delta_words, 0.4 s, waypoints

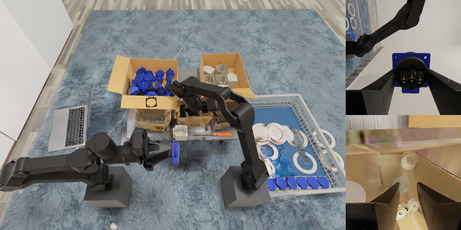R 140 795 527, 41 91 11, 91 -41 -2, 23. L -16 537 220, 100 -8 4, -8 -100 0, 38. Camera 822, 0 84 55, 100 0 0

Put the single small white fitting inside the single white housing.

R left 13 up 1 near 1 tipaway 0 close 1 L close 8
